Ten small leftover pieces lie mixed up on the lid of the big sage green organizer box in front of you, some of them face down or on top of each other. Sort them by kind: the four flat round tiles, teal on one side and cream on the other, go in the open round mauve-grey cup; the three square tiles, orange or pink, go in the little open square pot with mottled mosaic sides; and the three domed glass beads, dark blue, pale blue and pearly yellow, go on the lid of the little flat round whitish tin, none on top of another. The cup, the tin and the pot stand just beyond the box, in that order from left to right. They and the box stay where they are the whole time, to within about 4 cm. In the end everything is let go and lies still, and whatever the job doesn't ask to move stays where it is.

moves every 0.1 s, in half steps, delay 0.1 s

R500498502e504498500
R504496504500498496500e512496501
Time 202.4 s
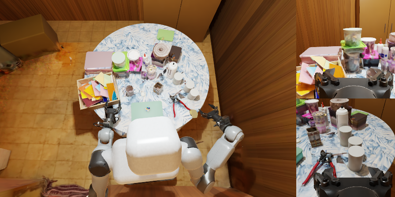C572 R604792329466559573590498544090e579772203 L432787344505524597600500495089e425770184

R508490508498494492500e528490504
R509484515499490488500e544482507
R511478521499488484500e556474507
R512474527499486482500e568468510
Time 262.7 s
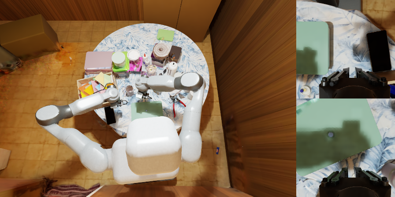C572 R489817352499600499403500526017e564691333 L441803333500600500400500490016e371697287

R524492399500448500500
R522494407500448500500
R517508443500470498500
R510522463500492498500
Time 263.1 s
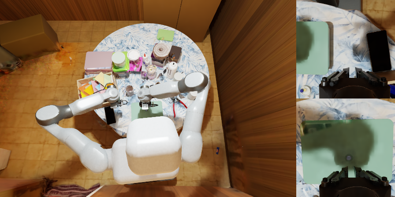C572 R493817333500600500400500491017e567686331 L441803333500600500400500490016e371697287

R505518486
R503510486
hold
hold
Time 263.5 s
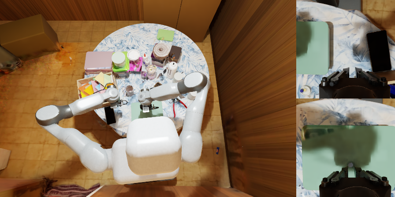C572 R494819330500600500401500489017e567687332 L441803333500600500400500490016e371697287

R500510498
R498520498
R500524498
R500522498
R500516500
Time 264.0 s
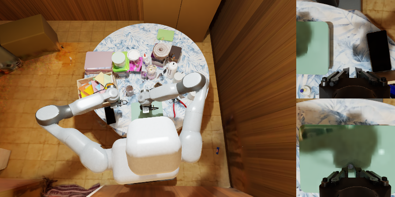C572 R494823330500600500401500489017e566689332 L441803333500600500400500490016e371697287

R500510500
R500506500500500500492e508512500
R502504500500500500492e508512500
R500502498498500500494
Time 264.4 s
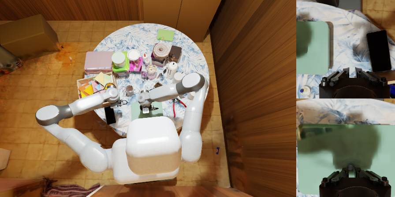C572 R494824330500600500401500489014e566691332 L441803333500600500400500490016e371697287

hold
R502492500
R502482500
R500452506500500500506
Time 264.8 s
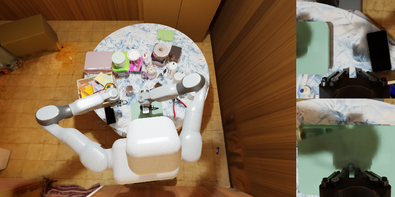C572 R494824330501600499401501489013e566691332 L441803333500600500400500490016e371697287

R495428514
R492438530
R492458536
R499480524
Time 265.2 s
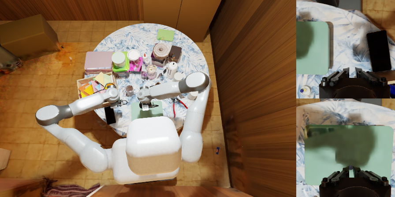C572 R493814332501600499401501488013e569685331 L441803333500600500400500490016e371697287

R497490512
R500496502
R500496502
R500496502
R500496502
hold
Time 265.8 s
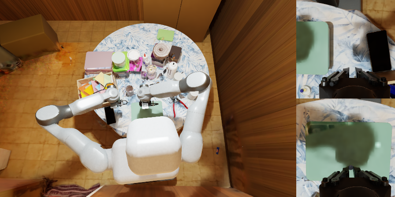C572 R493812334501600499401500489013e569684331 L441803333500600500400500490016e371697287

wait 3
R497504518
R494508538500496500500
R486518569502492500500
R481526589500490500500
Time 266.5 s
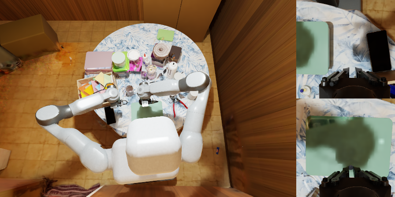C572 R492812340500600499401500486013e567685331 L441803333500600500400500490016e371697287

R482530603500490500500
R482530607502488500500
R480530605500488500500
R480532603500488500500
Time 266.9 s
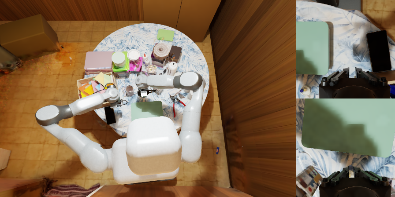C572 R488817360500600499403500477013e561690333 L441803333500600500400500490016e371697287

R483552579502492500500e459564510
R487572551e465574508
R491576512
R496568498
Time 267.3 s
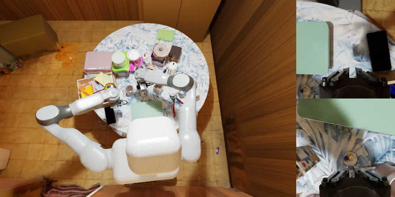C572 R486826375500600501404500472013e553701335 L441803333500600500400500490016e371697287

R498550494
R500540494
R498524496
R500514496
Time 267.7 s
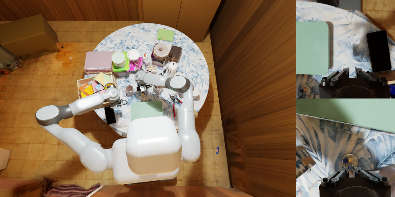C572 R485835375500600500404500472013e551707335 L441803333500600500400500490016e371697287

R500508498498500500514e504518498
R500508498500500500505e506520498
R498506496
R500506494
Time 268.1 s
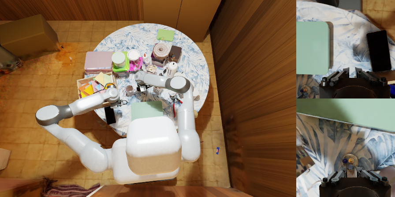C572 R485836375500600500404500472020e551709335 L441803333500600500400500490016e371697287

R500504496
R500504496
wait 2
R500488500
R500472500
R500438504
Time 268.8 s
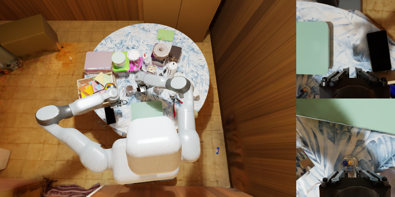C572 R485835374500600499404500472018e552708335 L441803333500600500400500490016e371697287

R500410506
R517404485
R532410460
R554434433
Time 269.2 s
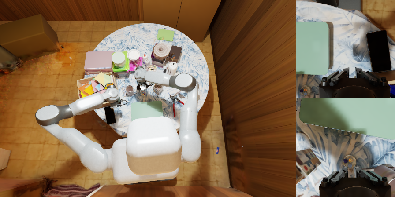C572 R487820371500600500404500472018e559699334 L441803333500600500400500490016e371697287

R563452424
R573464418
R577464420
R588466435
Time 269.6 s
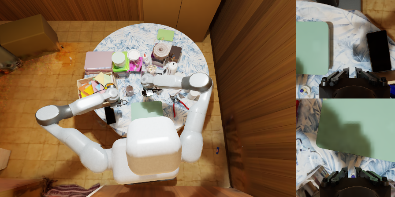C572 R499811355500600500404500472018e576689329 L441803333500600500400500490016e371697287

R597470446
R610476466
R613480479
R613484489e588484431
